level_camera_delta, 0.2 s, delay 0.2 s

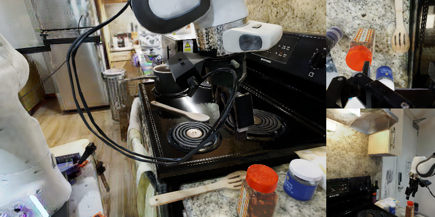R 135 236 361, 18 98 0, -8 1 100, 88. Camera 394, -3 45 89, 100 6 0

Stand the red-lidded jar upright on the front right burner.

R510501453501508498501
